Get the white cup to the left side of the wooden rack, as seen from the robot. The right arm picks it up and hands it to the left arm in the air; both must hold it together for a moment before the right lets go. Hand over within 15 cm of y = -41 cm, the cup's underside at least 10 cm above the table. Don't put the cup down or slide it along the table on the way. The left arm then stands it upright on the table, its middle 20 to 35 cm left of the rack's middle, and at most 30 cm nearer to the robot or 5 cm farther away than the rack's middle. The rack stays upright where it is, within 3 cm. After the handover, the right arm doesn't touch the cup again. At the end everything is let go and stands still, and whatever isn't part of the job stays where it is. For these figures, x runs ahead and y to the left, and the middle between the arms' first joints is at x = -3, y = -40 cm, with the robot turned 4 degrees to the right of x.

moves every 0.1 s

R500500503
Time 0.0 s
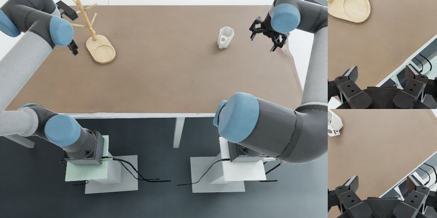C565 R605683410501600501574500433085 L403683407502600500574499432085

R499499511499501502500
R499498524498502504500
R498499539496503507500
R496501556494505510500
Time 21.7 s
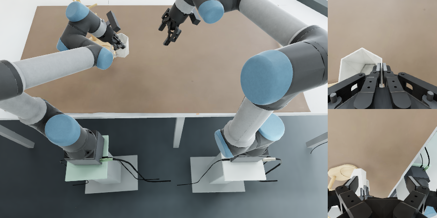C565 R500690427449585485524497403085 L448711435541589522538505408003

L383526512497490501497
L376527503497489501497
L401522499498491500497
L390524491498490500497
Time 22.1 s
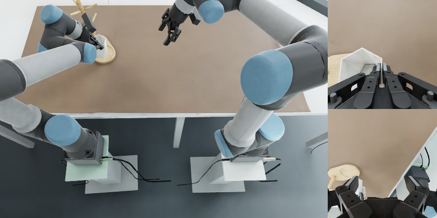C565 R500690427449585485524497403085 L421716438538589524546504411003

L384524482498489499497
L374526471498488498497
L400521474499490498497
L400521465499490497497
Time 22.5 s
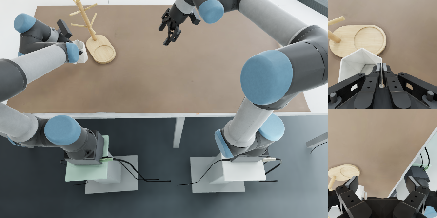C565 R500690427449585485524497403085 L394721434537589527554503416003

L404520458500489497497
L402520451501488497497
L405520445501488497497
L414519443502488497497
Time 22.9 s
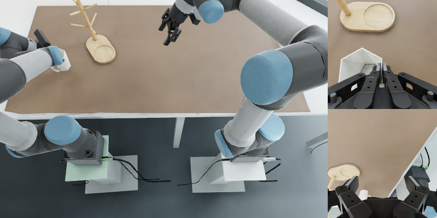C565 R500690427449585485524497403085 L370725424536588531561503421003

L426517445502489497497
L439514449502491497497
L453512457502492497497
L468509467501494498497
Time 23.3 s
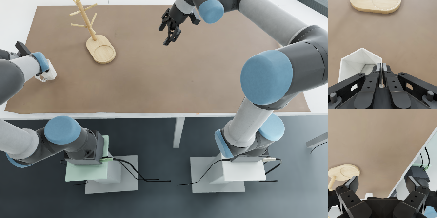C565 R500690427449585485524497403085 L354728412535586536567504426003

L481507478500496498497
L490506486
L495505492
L498504495
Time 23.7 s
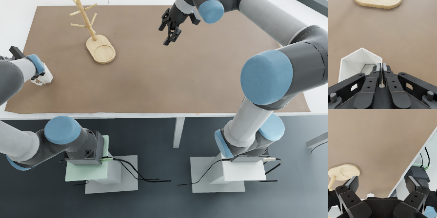C565 R500690427449585485524497403085 L351728408535586538569503428003

L500504496
L500503497
L501503498
L501502498
